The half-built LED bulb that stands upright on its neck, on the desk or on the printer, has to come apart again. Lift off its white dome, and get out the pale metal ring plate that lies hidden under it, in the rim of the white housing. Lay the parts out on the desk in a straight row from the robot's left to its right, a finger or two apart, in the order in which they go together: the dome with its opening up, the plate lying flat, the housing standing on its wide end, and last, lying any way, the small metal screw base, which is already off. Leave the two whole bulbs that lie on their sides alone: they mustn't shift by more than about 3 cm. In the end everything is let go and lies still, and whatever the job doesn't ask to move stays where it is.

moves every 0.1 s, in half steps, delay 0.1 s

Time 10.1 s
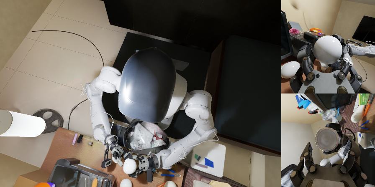C572 R484722214570482431536592513106e417729333 L481722213405470488497470596088e604725266

R524492471
R518492479498500501460
R507494491498500501460
R501500497500500500466
R499500498500500500472
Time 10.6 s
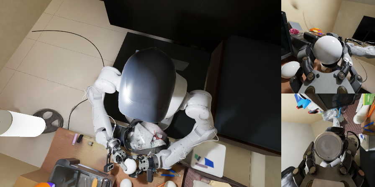C572 R487721210570482431536592512089e419731329 L481721213405470488497471596088e604725266

R500500500500500500472 L499502503500500500523
R500500500500500500472 L501502502500500500523
L518508504500500500519
L536512506
R494502502499500504490 L553526507500498494496
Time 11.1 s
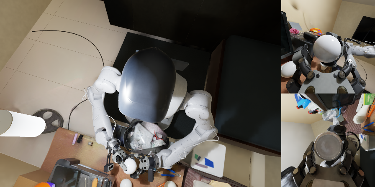C572 R487721210570482431536592512089e419731329 L484723214406469488498471596109e607724267

R489504506497498510490 L561532510500498489500
R488502508497498510490 L552528509500500489500
R476506515494496519490 L513528506499500479500
R466510523489492529490 L481528507499498466500
R455512524487490536490 L470524511498498463500
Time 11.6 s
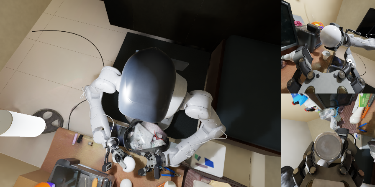C572 R484724213575489434522597510089e414727330 L491731215402487486491471595106e615719269

R455512524487490536490 L469524513496500465500
R454512525487492536490e463464515 L466524512498500465500
R454514527487492536490e465464516 L466526512498500463500
R454514527487490536490 L466522512496500465500
R455514528489490536490 L465522510498500465500
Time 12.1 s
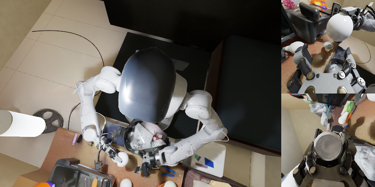C572 R474728220581508442490600499089e404718334 L483739217403521484480478596106e613718265

R454512527487492536490 L464522513498500465500
R456512526487490536490 L463520511496500465500
R456514526489490536490 L464522513496502465500
R455512524487490536490 L463522511496502465500
R455514524487490536490 L463522511498500465500
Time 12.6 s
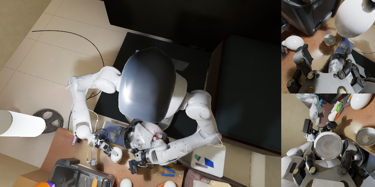C572 R463732227581527447461591487089e396707337 L475747220416552483473488596106e603720257

R456516520487490536490 L463522511498500463500
R457518515489490536490 L463522509496500465500
R455518511489490536490 L465522508497500467500e417504468
R455520505487490536490 L473518507497500473500
R456522501487490536490e494488502 L479510505498500482500
